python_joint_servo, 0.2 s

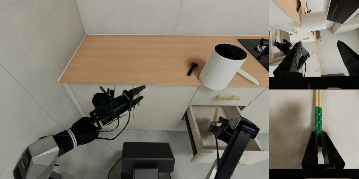R joints -36 144 -42 -54 3 -6, 374 -576 -187, 58 -32 -75, -48 -88 0, 12. L joints -46 93 -72 -21 -6 -83, 291 -5 330, 61 -79 0, -11 -8 99, 74. Camera -64 20 753, 66 1 -75, 0 -100 -1
right.servo_j([-0.620, 2.519, -0.736, -0.941, 0.052, -0.103])
right.gripper.move(0.012)
left.servo_j([-0.799, 1.624, -1.262, -0.361, -0.109, -1.445])
left.gripper.move(0.074)

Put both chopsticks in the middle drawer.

right.servo_j([-0.617, 2.551, -0.744, -0.946, 0.050, -0.103])
right.gripper.move(0.034)
left.gripper.move(0.075)
